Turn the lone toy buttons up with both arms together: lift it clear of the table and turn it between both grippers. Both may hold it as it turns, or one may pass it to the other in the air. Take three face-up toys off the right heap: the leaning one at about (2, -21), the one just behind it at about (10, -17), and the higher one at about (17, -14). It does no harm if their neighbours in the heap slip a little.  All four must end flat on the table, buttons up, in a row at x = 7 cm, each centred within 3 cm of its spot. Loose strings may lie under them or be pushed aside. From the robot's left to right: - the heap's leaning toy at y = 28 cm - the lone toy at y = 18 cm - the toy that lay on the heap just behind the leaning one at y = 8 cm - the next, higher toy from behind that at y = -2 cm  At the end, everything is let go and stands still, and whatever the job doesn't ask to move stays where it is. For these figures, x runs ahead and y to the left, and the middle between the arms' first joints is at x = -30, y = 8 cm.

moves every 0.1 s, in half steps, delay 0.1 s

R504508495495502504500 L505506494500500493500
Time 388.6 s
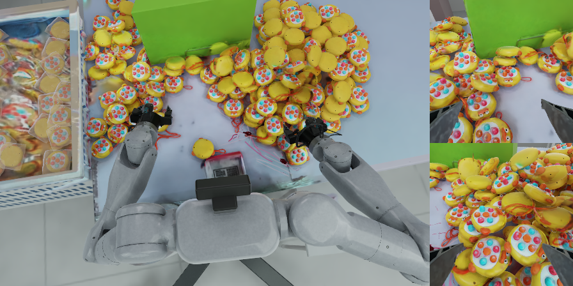C573 R566760350471559576594502534082e617693236 L441759366504558582600502494083e412742242

R507516490490504510500 L511512485501498486500
R516538477478510521500 L523530468499496470500
R523556468467516528500 L537542452499496457500e501484434
R531570461461524531500 L543558437494496447500e507480421
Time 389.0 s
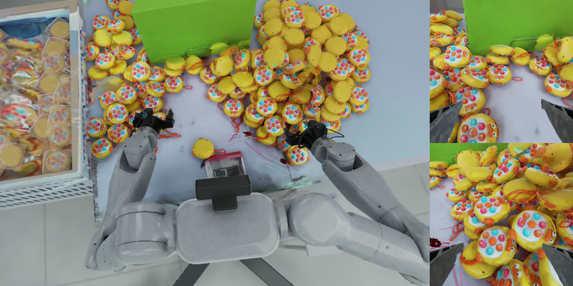C573 R568768345466566568594521527082e617693236 L446763360514555583598481496083e414742234

R534576456455526532500 L546564429490496441500
R532570459457526526487 L545570427484494440493
R529562467464524519487 L545570427480496439493
R518542478477516511483 L544568428476496438491
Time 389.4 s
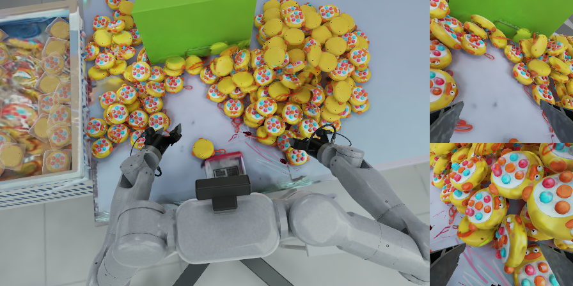C573 R574782336463577552590544499070e617694237 L458775346537550578580440501077e419739220

R514526488486508505489 L543568430472496440494
R505510496493504503489 L546566429468498442495
R503502500497502500494 L545566431466500444500
L537554445470500456500
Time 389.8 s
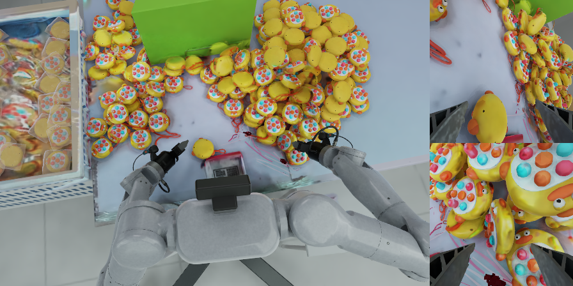C573 R575786335463579549589546492055e618694239 L468787332558545568547414517070e424738214

L531546453472500467500
L520526472482500480500
L509516484490500490500e485494504
L505508494e482494504
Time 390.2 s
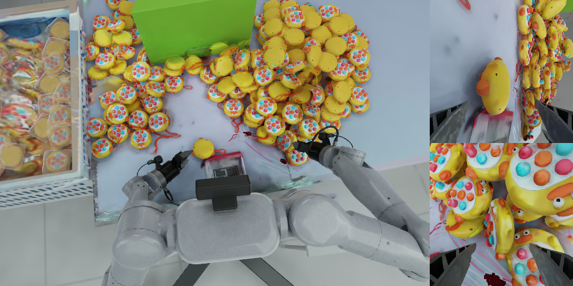C573 R575785335464579549589546492055e618694239 L472793326565543562532410530069e426739213

L501508496
hold
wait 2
R498506503 L505504504
R494510505 L507508507
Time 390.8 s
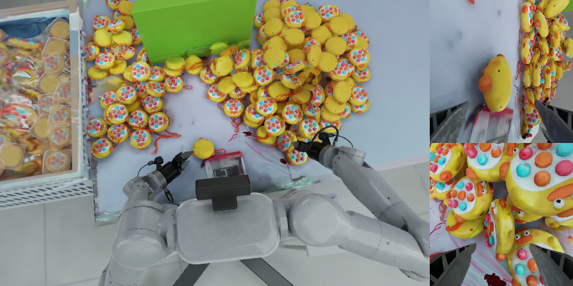C573 R575785335463579549588546492055e618695240 L472794326566544561532410530069e425739214

R489522512499500502500 L518514516
R486532519498502503500 L528520523
R484536523 L533518529e506520529
R484538523 L533516529e508520530
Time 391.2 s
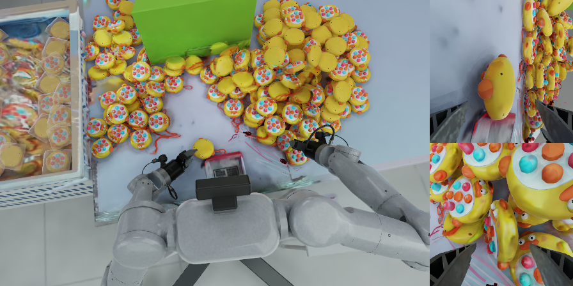C573 R572791338463579549587548490055e620694248 L477798330565544561532410530069e427742218

R487530518 L531510525
R488522513 L525506523
R493510507500498500488 L517500517
R499502502500498500488 L513500512
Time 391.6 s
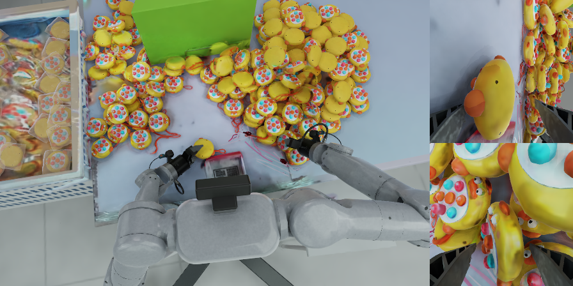C573 R569795341462579548587548490050e621692258 L482799334566544561532410530069e428745222

R500496500500500500481 L508500506501500498480
R501494498500500500486 L503498502500500500480
R500494497500500500462 L502496501500500500472
R500496497500502500462 L502494501503500500481
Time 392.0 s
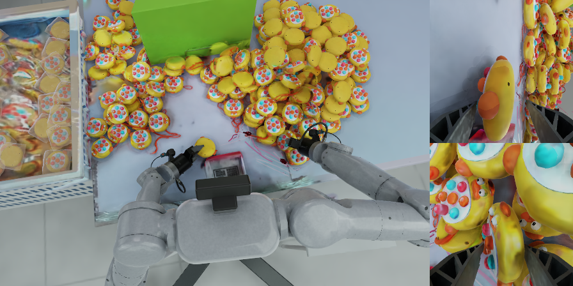C573 R569794341462579548588547490038e621692257 L483799335566545561533410530042e429745223

R500494493500500500463 L502494501501500498460
R500492490 L500496500500500500467
R499480484 L500490500500500500474
R496468478 L500486500500500500474
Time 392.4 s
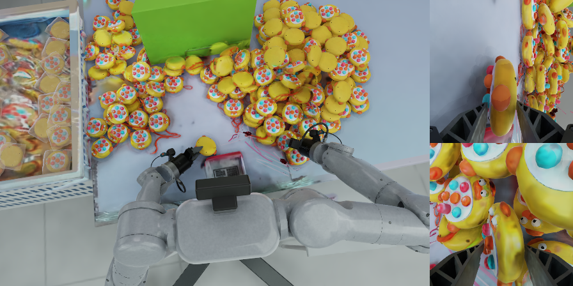C573 R569792339462579548588547491038e620694251 L483798335566544561532410530028e429745222

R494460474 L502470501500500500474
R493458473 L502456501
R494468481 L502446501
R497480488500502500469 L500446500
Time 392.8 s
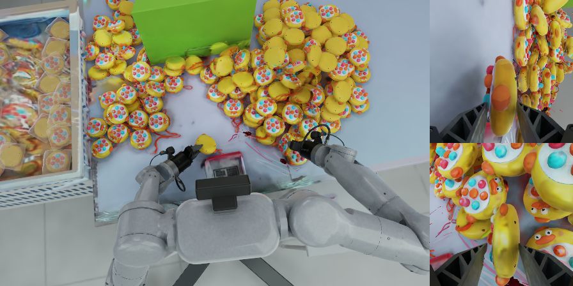C573 R567784335462579548588547491012e618695241 L483791335565544561532410531028e429744221

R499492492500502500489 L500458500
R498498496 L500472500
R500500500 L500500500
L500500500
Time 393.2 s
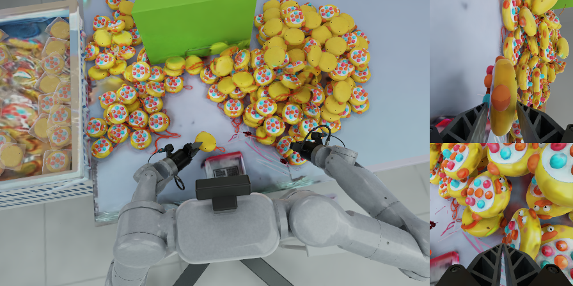C573 R567783334463579548587547490000e618695239 L483786335565544561532410530028e429744220

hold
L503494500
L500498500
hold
